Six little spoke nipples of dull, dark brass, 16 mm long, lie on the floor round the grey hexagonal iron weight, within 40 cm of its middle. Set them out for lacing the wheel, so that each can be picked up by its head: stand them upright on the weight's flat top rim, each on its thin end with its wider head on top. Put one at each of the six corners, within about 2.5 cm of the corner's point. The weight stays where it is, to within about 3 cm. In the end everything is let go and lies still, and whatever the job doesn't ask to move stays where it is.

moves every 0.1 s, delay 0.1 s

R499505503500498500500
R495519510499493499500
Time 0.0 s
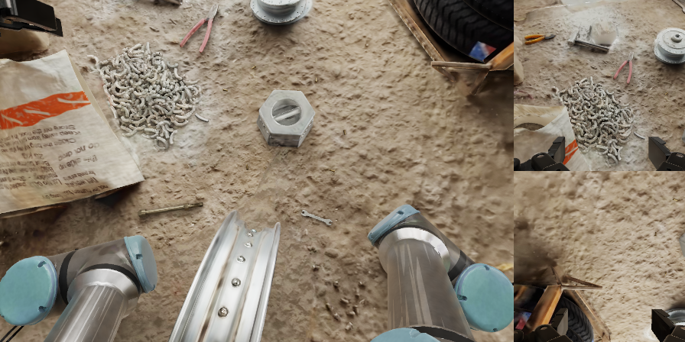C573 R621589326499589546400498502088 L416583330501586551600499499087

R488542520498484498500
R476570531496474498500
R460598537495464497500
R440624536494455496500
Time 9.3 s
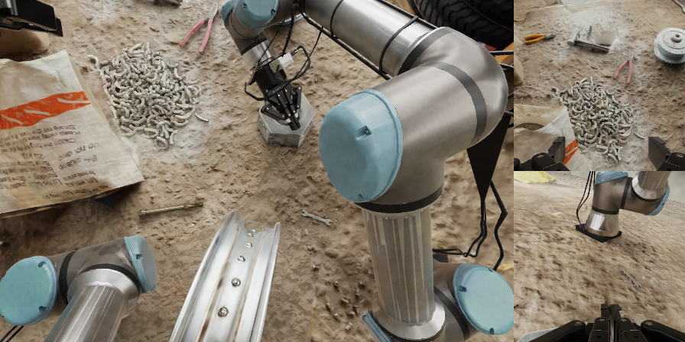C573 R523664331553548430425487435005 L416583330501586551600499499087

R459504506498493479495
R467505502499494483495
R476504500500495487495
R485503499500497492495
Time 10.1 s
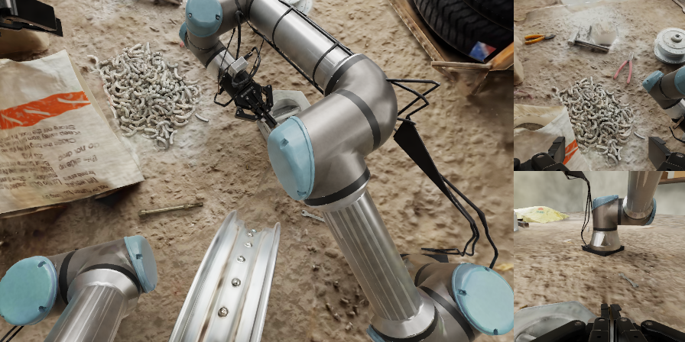C573 R511666332566534434429502430005 L416583330501586551600499499087

hold
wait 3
R501506501
R501512501
R501514501
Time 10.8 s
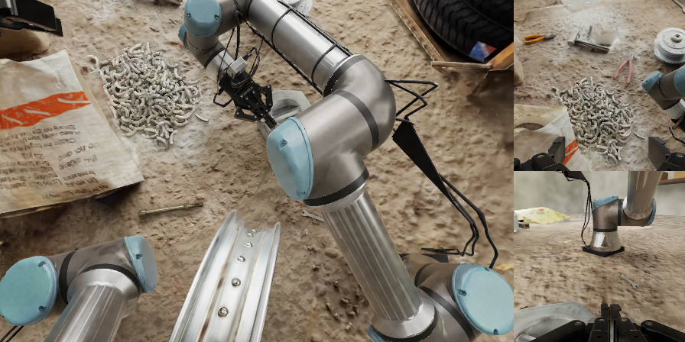C573 R511666332567534434429502430005 L416583330501586551600499499087

R501514501
R501511501
R501509501
R501507501
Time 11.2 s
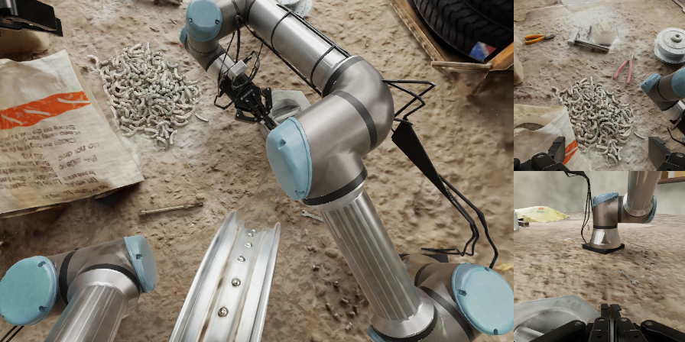C573 R511669332567534434429502430005 L416583330501586551600499499087

R501506501
R501504500499500501515
R501503500499500501515
R501502500499500501515
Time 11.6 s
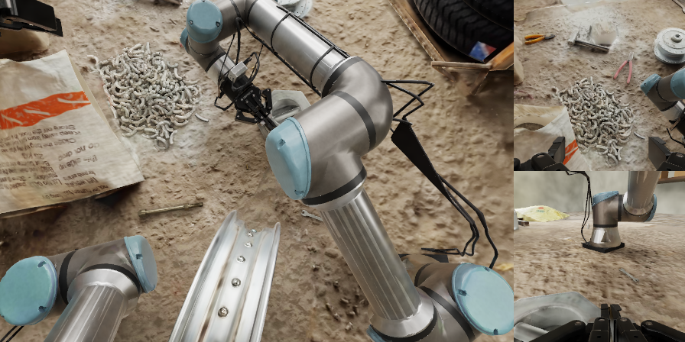C573 R511670332567534434429502430005 L416583330501586551600499499087

R501502500500500500515
R501501500500500500508
hold
hold
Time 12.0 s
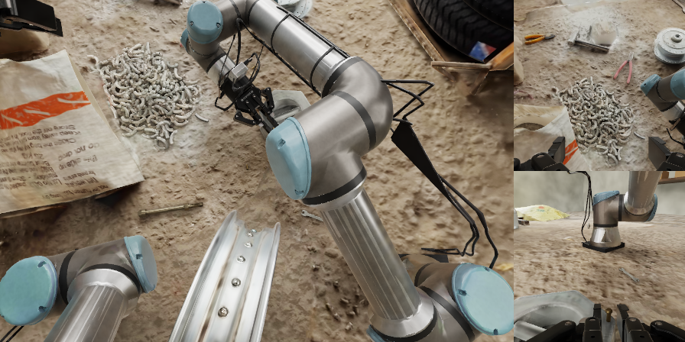C573 R511671332567534434429501430020 L416583330501586551600499499087

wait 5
R500493501
R500487501
R500482500
R500478500
R499477501503497507500
R498477502507495513500
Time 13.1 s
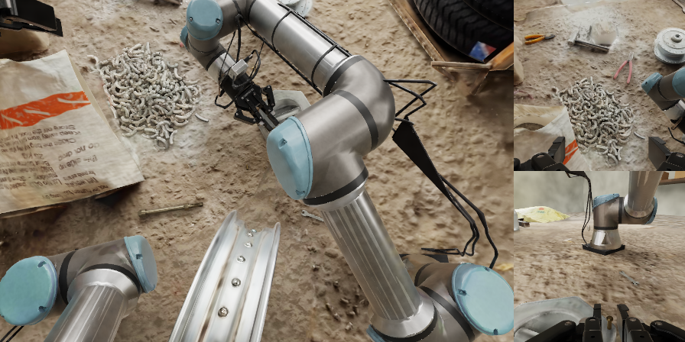C573 R511667332567534434429501430020 L416583330501586551600499499087

R497478504509492519500
R495479505511489523500
R494479506513488525500
R492480507513487527500
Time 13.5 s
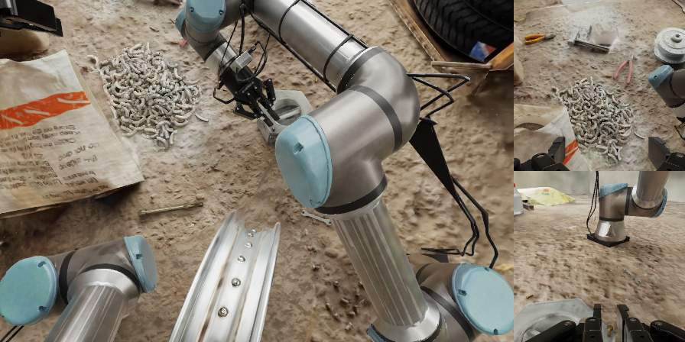C573 R511661333564550441434496425020 L416583330501586551600499499087

R491480508513487527500
R490481509513487527500
R492486507510490521500
R494490505507493514500
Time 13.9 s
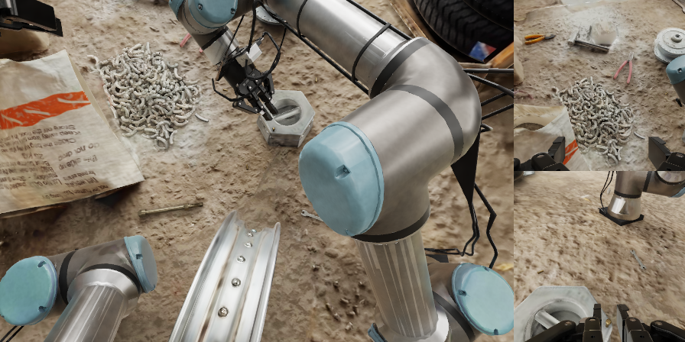C573 R509657335557567453442492419020 L416583330501586551600499499087

R496494502504496508500
R497497501502498504500
R498499500
hold
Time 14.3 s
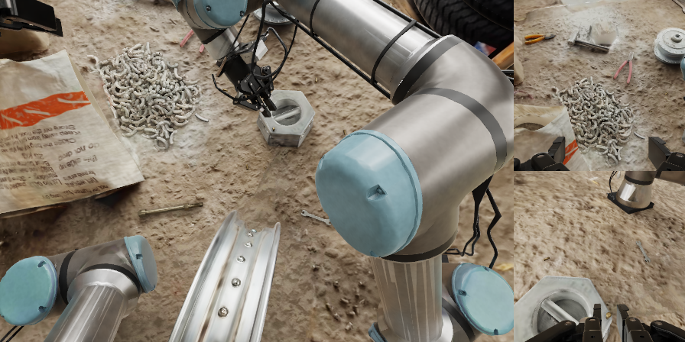C573 R508656336553574458447491416020 L416583330501586551600499499087

hold
hold
R491507509501498503500
R470527535505494508500
R442553570510489515500
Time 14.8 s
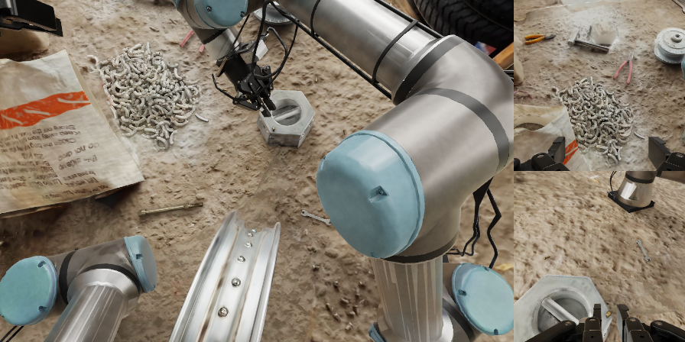C573 R508656337552575459447491416020 L416583330501586551600499499087

R416579601515484521500
R427569587513486518500
R419578595515483519500
R441557568511488514500
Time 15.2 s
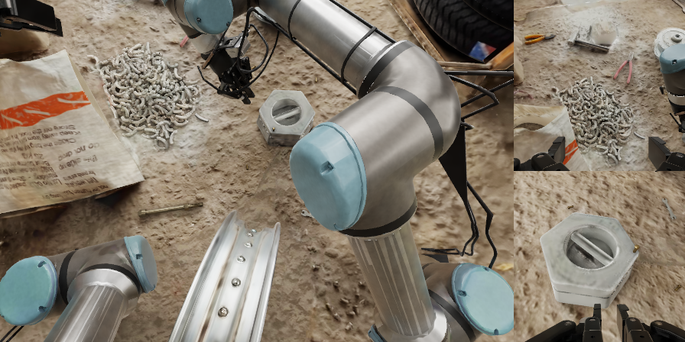C573 R492670356544585472458492410020 L416583330501586551600499499087

R439559569512487514500
R449550557510489512500
R462537542508491509500
R475525527505494505500
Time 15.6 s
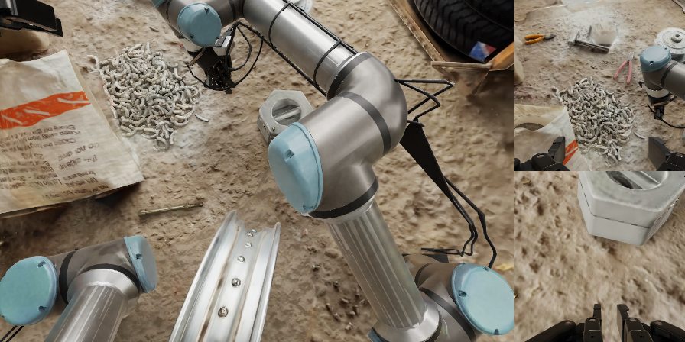C573 R476685375535593486469498405020 L416583330501586551600499499087

R486515514503497503500
R493508507
R497505503
R498503501
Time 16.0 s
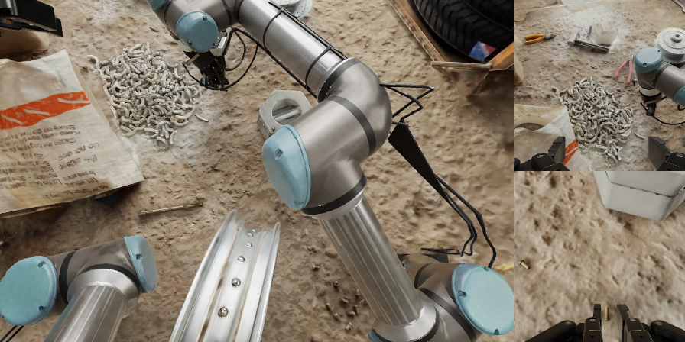C573 R473688378533594489471499404020 L416583330501586551600499499087

R499503500
R499503500
R499503500
R499503499
R500503499
R500502500
R499502500
R500502499
R500502499
R500502499
R500507499499499500500
R500513499499498499500
R499514500
R500515500
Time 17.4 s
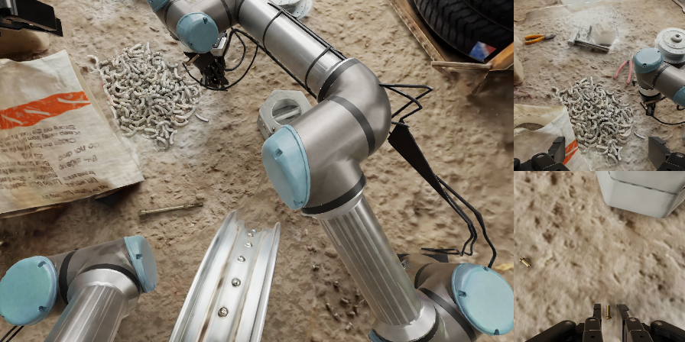C573 R473689378533594490472499404020 L416583330501586551600499499087

R500513500
R499510500
R499508500
R499507500
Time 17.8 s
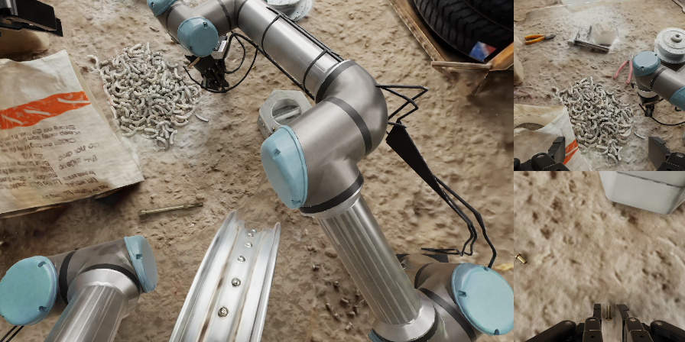C573 R473692378534594490473499404020 L416583330501586551600499499087

R500506499500499500480
R500504499500499500480
R500503499500499500480
R500503499
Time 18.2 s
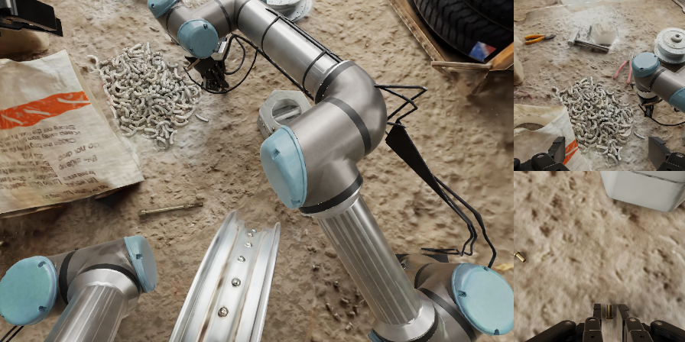C573 R473693378533594490473499404010 L416583330501586551600499499087

R500500499500500500491
R500500499500500500495
R501500499500500500495
R500500499500500500495
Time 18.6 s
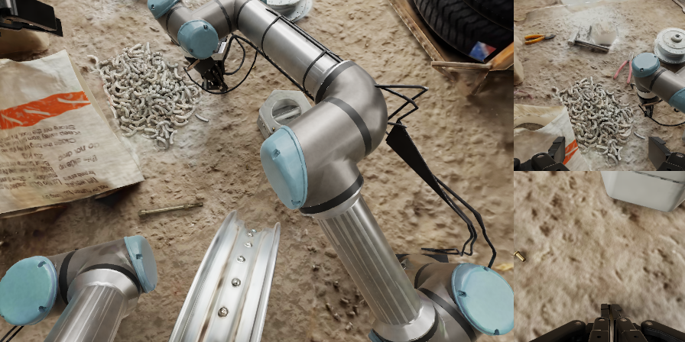C573 R473693378533594490474499404005 L416583330501586551600499499087

hold
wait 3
R500494499
R500488499
R500482499
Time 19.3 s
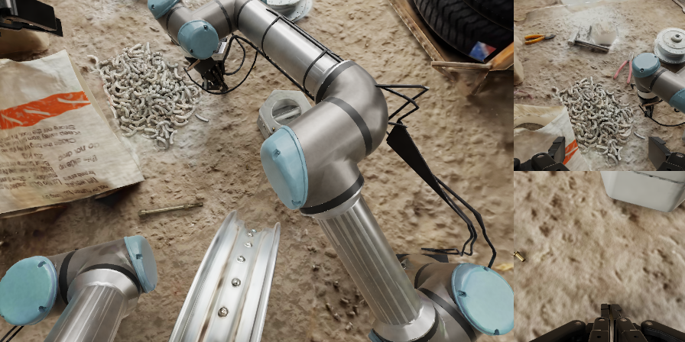C573 R473693378533594490474499404005 L416583330501586551600499499087

R500482500
R500480501497498506495
R500479500493495513495
R502478499490493518495
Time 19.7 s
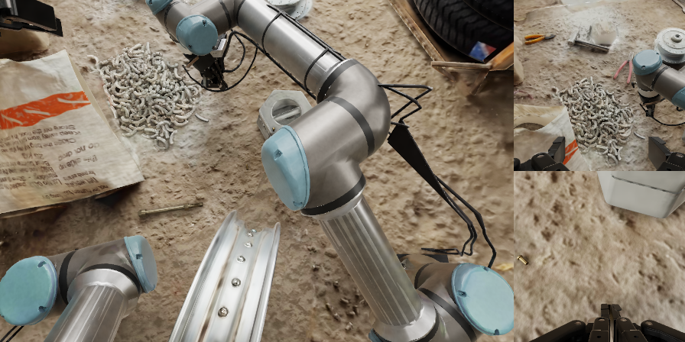C573 R473689378532594489474498403005 L416583330501586551600499499087

R504478499489491522495
R506477498488490524495
R507477498488489526495
R508477497488489526495
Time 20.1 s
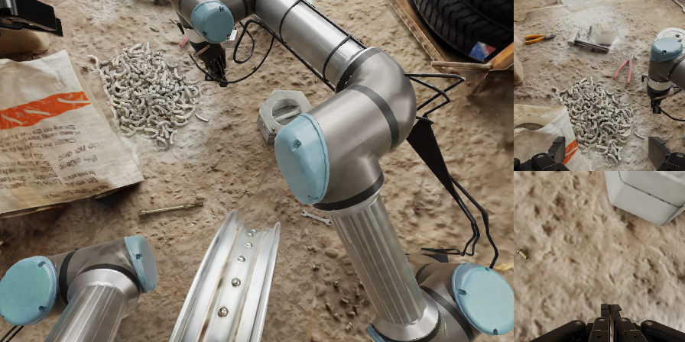C573 R473684377517597482482485403005 L416583330501586551600499499087

R509478497487489526495
R510478497487489526495
R510478497487489526495
R511478496487489526495
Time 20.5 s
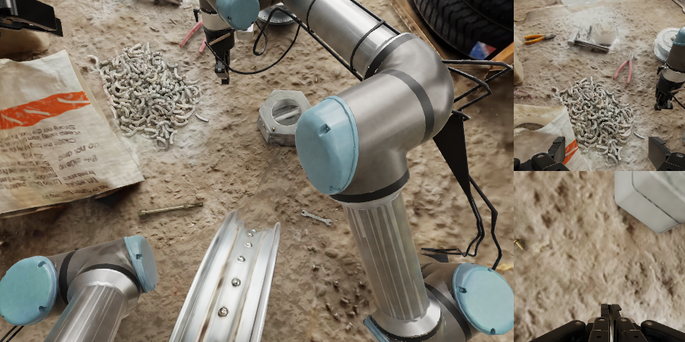C573 R475679376498596472496472404005 L416583330501586551600499499087

R511478496487489527495
R511477496488489527495
R511477496488489527495
R511477496488489526495
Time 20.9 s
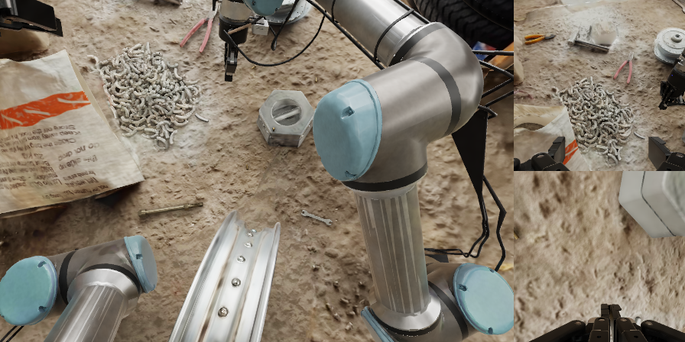C573 R478674374479589459514462409005 L416583330501586551600499499087

R511477496487489526495
R511477496487489526495
R511477497487489526495
R511479497487489526495
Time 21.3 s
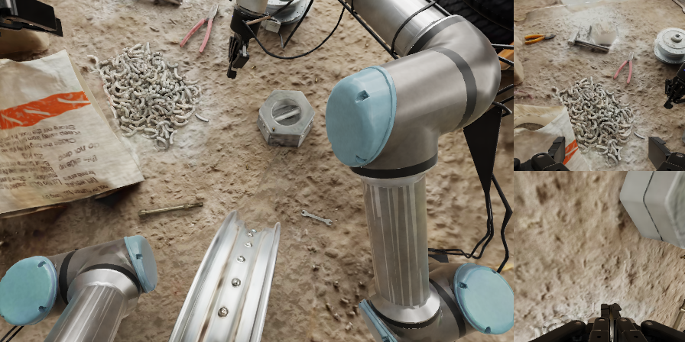C573 R480668373467579449529458414005 L416583330501586551600499499087

R511479497487489526495
R509484499490492520495
R506490500493495514495
R504495501496497508495
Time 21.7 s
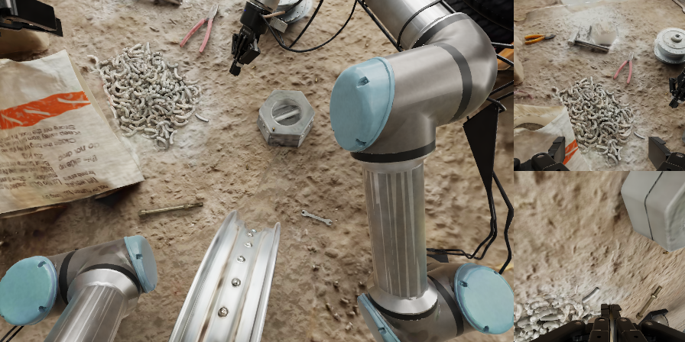C573 R483663372456565437547457423005 L416583330501586551600499499087

R502498501498499504495
R502500501
hold
hold
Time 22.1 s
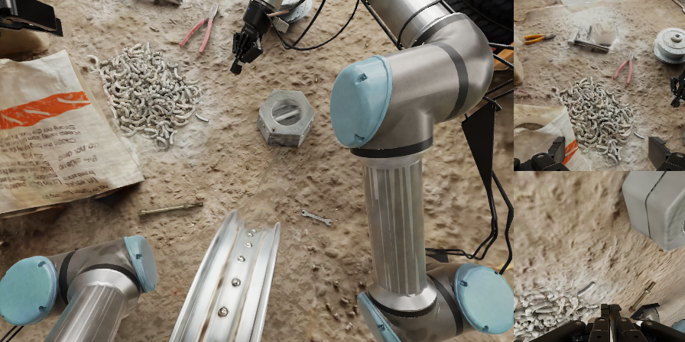C573 R483663372455562436549457424005 L416583330501586551600499499087

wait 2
R503501501500500502495
R510502501500500505495
R520504500501501511495
R531505498502502517495
R542504495504504523495
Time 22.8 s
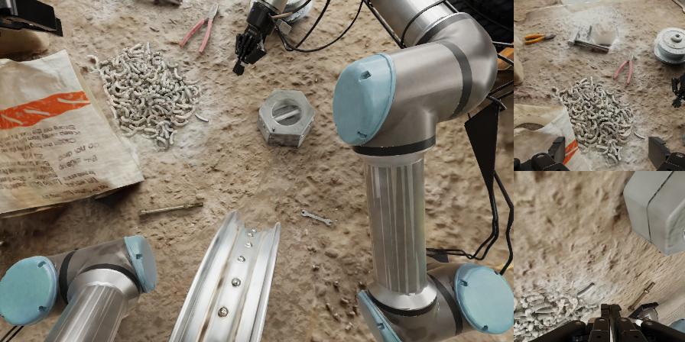C573 R486664372451559436551460424005 L416583330501586551600499499087

R551505491506505527495
R556506486508507530495
R557506482510508530495
R555505478511510530495
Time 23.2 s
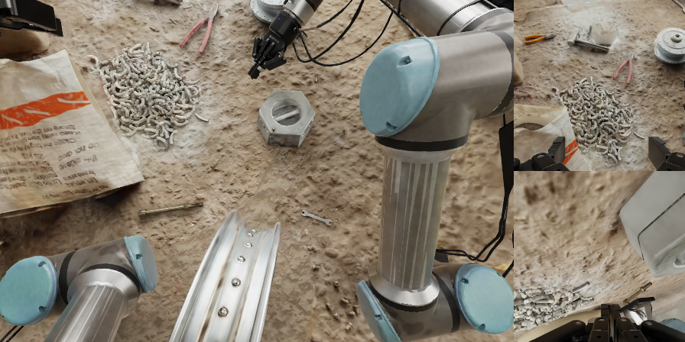C573 R497665370438551440555473421005 L416583330501586551600499499087

R549504477512510527495
R541503478511510523495
R530502482510508517495
R519501488507505511495
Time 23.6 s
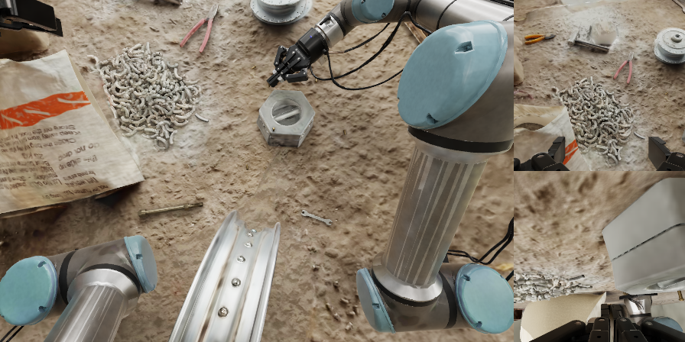C573 R510667365422538451552495414005 L416583330501586551600499499087

R511500493504503506495
R506499497502501503495
R503498499
R501498500
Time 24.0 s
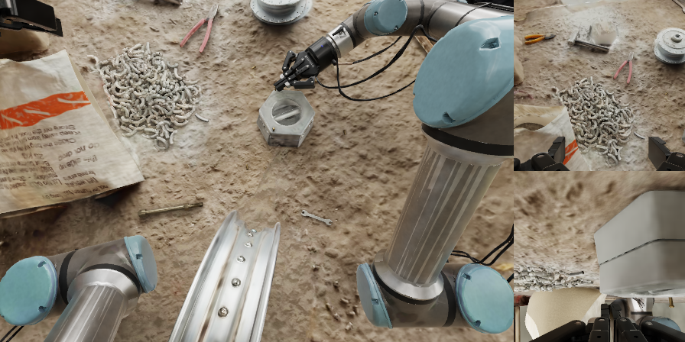C573 R512667363419536454550500413005 L416583330501586551600499499087

R500498500
hold
hold
hold
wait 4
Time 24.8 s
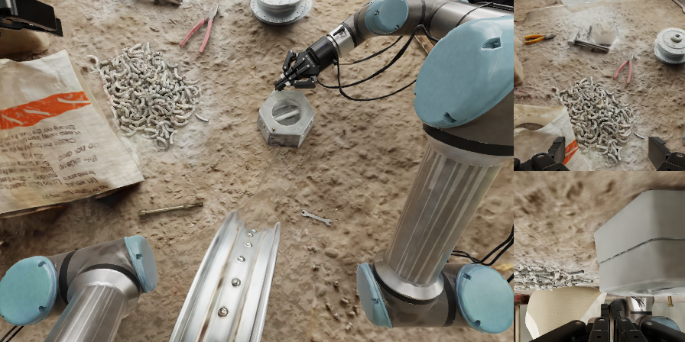C573 R513667363419536454550500413005 L416583330501586551600499499087

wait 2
R500503500
R500505500
R500507500
R500509499
R500510499
R500509499
R500508499
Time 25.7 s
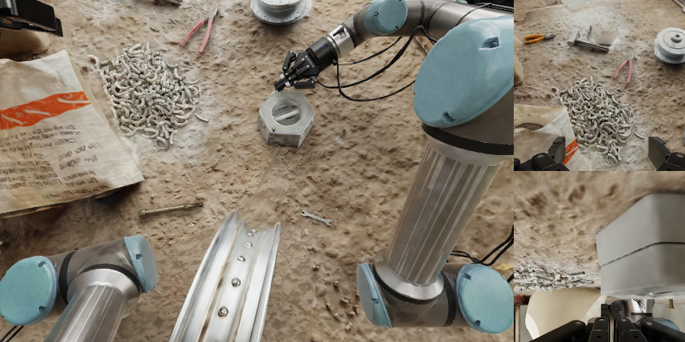C573 R513668363419536454550501413005 L416583330501586551600499499087

R500508499
R500506499500500500515
R500505498500500500515
R500504498500500500515
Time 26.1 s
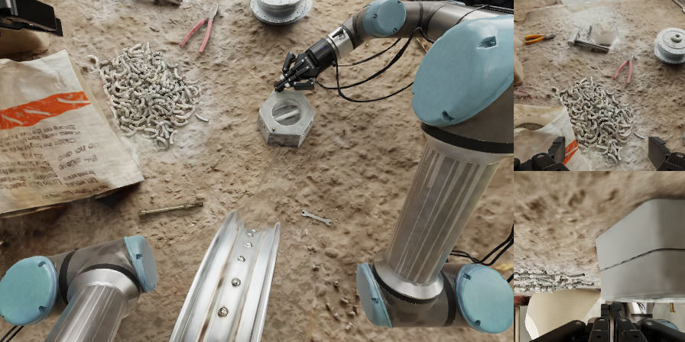C573 R513669363419536454550501413005 L416583330501586551600499499087

R500503498500500500515
R500503499499500500508
R500502499
R500502499
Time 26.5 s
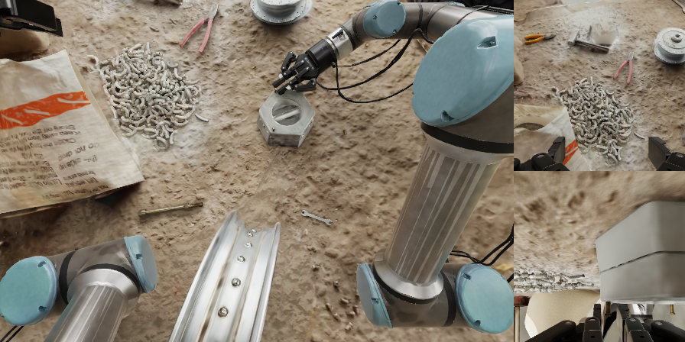C573 R513670363419536454550501413020 L416583330501586551600499499087

R500502499
R500502499
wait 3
R500494500
R500488500
R500482500
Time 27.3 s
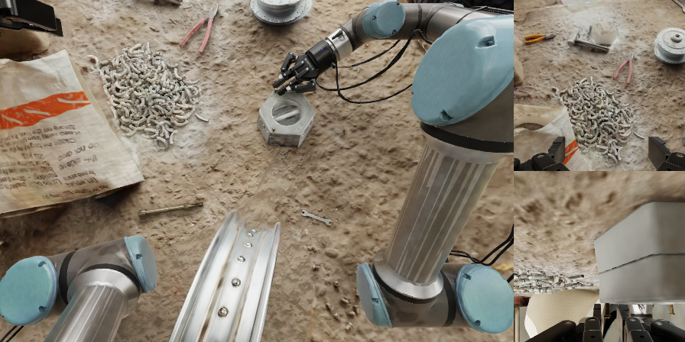C573 R513670363419535454550500413020 L416583330501586551600499499087

R500477501
R500475502505498493500
R500476503508495487500
R500476504512491481500
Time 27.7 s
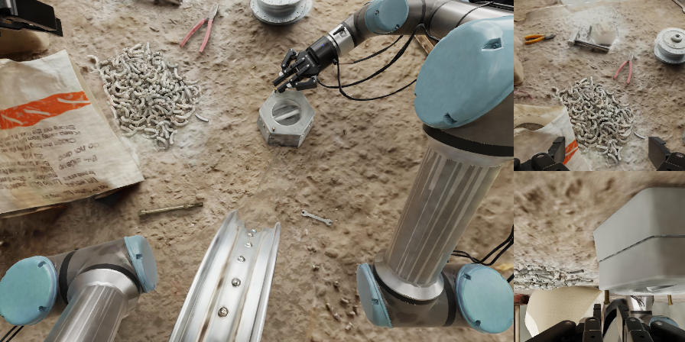C573 R512665363420538453550500414020 L416583330501586551600499499087

R500477506514489477500
R500482505512491481500
R500487505509494487500
R500491504506497492500
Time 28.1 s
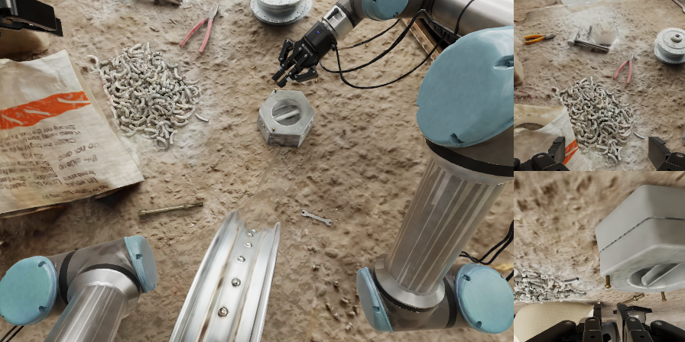C573 R512661363432555452557499418020 L416583330501586551600499499087

R500494503503499496500
R500496502
R500497501
R500497501
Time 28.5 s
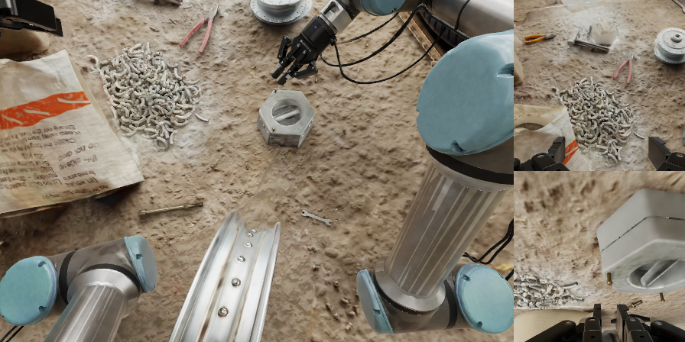C573 R512660364434558452558499419020 L416583330501586551600499499087

R500497501
R500497501
R501497501
R501497501
R501498501
R501498501
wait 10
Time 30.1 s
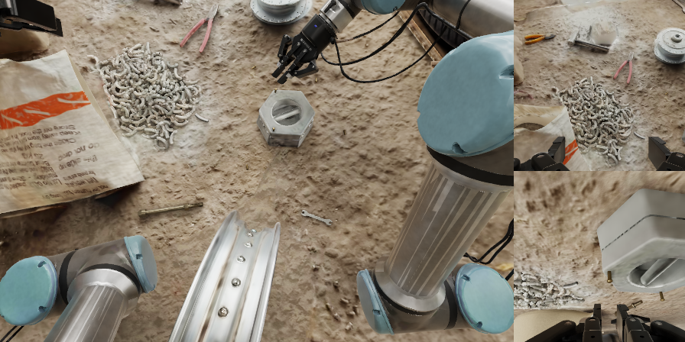C573 R513659364434559453558499419020 L416583330501586551600499499087

R498504506501499499500
R493512521502499498500
R485526542503498496500
R475543563505498493500
R466558579506498491500
R460569587508498490500
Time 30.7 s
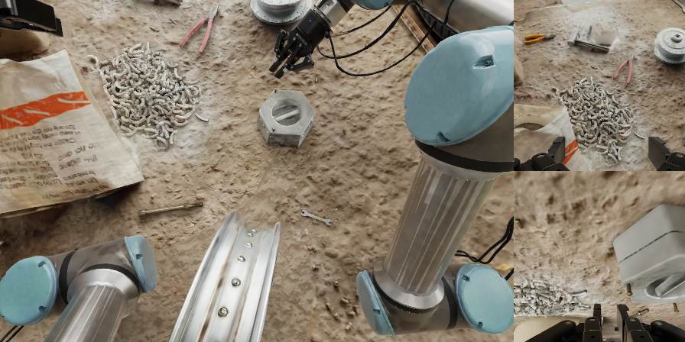C573 R509665376437563454559500419020 L416583330501586551600499499087

R457574584508498490500
R459571573507499491500
R466558555506499493500
R476541535504500496500
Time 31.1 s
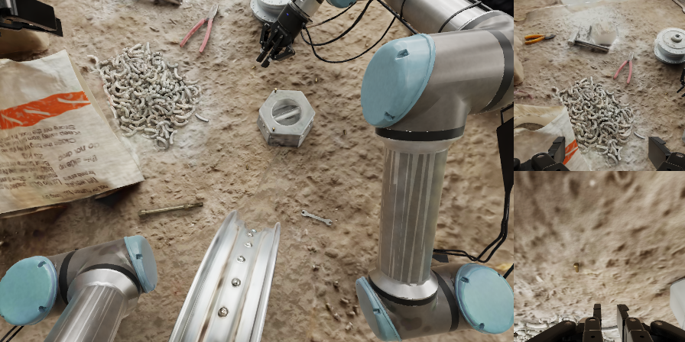C573 R501680394443570457560501420020 L416583330501586551600499499087

R485526519502500498500
R491515509
R495509503
R497506500
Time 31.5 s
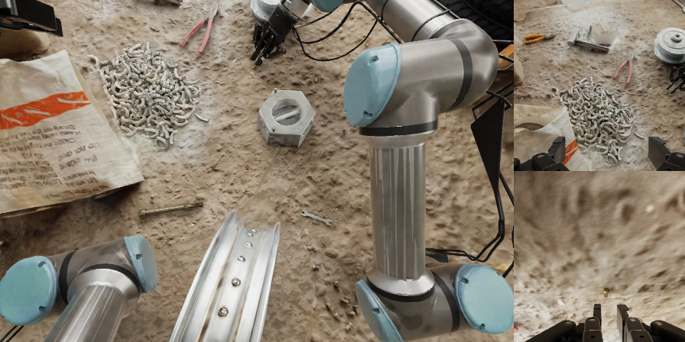C573 R496687401444573459560501420020 L416583330501586551600499499087

R498504499
R498504499
R498503499
R498503499
R499503498
R499503498
R499503498
R499503498
R499503498
R499503498
R498509498
R498514498
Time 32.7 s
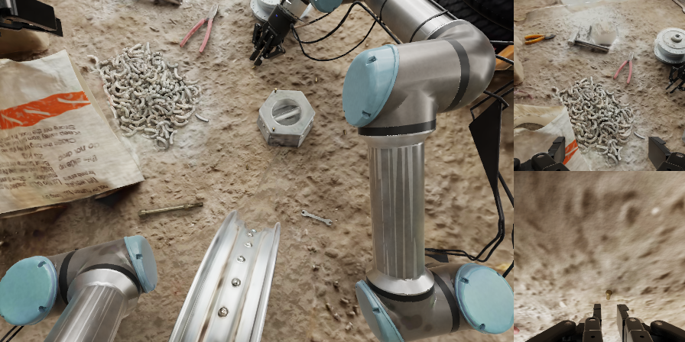C573 R496688401444573459560501420020 L416583330501586551600499499087

R498515498
R499514499
R499511499
R500509499
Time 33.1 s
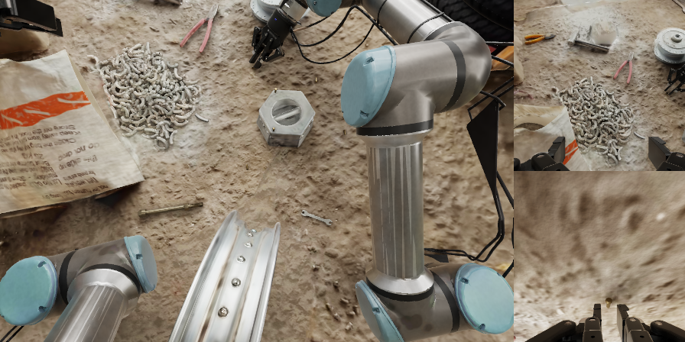C573 R496691401445572459560501420020 L416583330501586551600499499087

R500507499
R500506500
R500504500500501500480
R500503500500501500480
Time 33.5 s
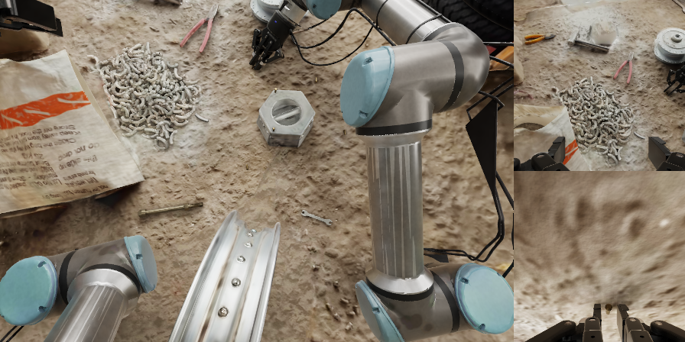C573 R496692400445572459560501420020 L416583330501586551600499499087

R500502500500501500480
hold
R501498499500500499491
R502498499500500499495
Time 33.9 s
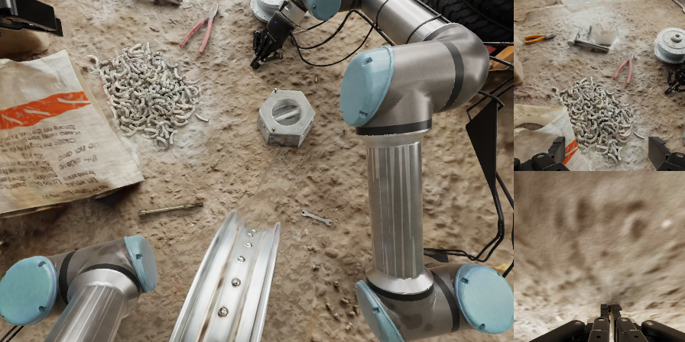C573 R496693401444572459560501420006 L416583330501586551600499499087

R502498499500500499495
R501498499500500500495
R501498499
hold
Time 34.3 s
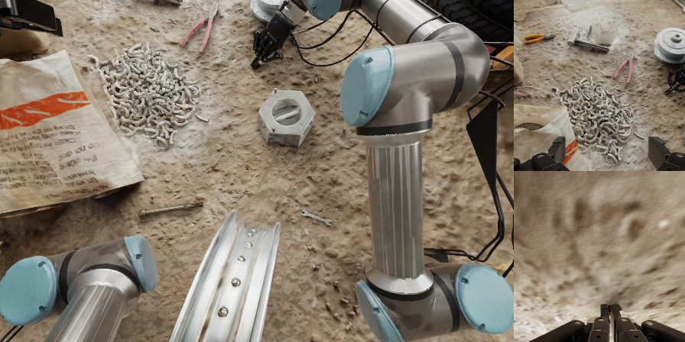C573 R496693400444572459560501420006 L416583330501586551600499499087

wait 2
R500492501
R500486501
R500480501
R500481501
R501482501506498494495
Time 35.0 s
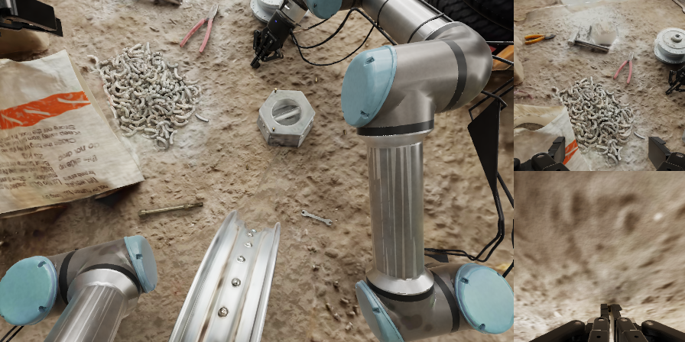C573 R496690400444572459560501420006 L416583330501586551600499499087

R502483501511495489495
R503484500517493484495
R503485498520491481495
R504485498522490480495
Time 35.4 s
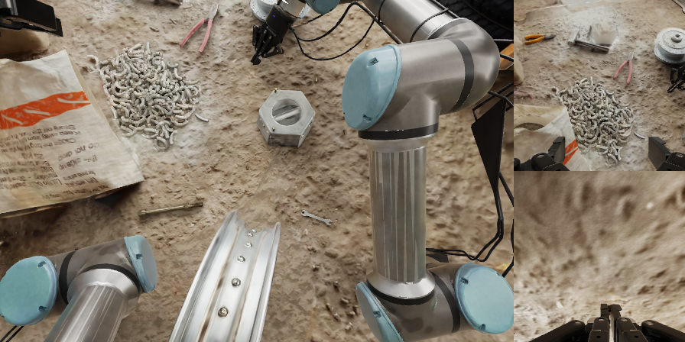C573 R496687400451579463563502422006 L416583330501586551600499499087

R505485497523490479495
R506485496523490478495
R506485496523490478495
R507485495523490478495
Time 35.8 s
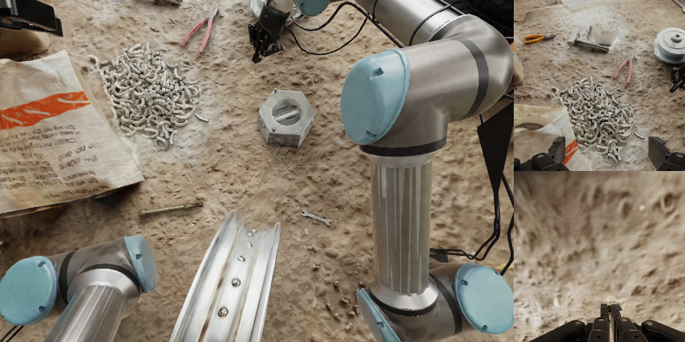C573 R498684399469592475570504428006 L416583330501586551600499499087

R507485495523489478495
R508486494524489479495
R508486494524489479495
R508486493524489479495
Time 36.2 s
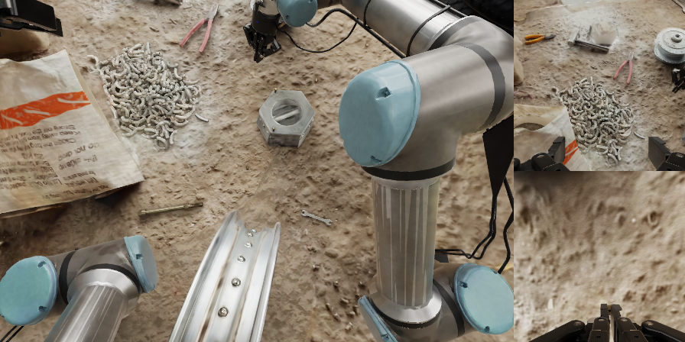C573 R500680398490599494577504437006 L416583330501586551600499499087

R508486493524489479495
R508485493523489478495
R508485493523489478495
R506488495518492483495
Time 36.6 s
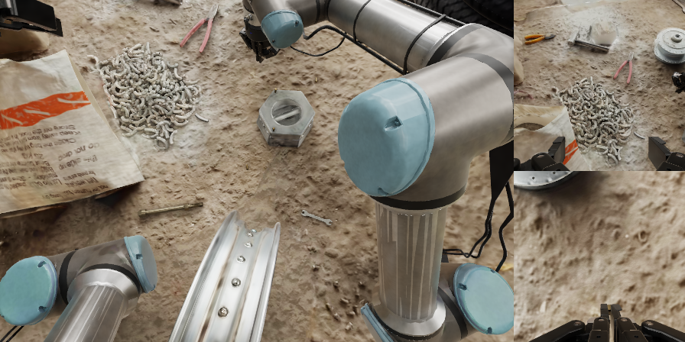C573 R502678396508599513583501445006 L416583330501586551600499499087

R503491497512495489495
R501494498507497494495
R500496499504499497495
R500497500
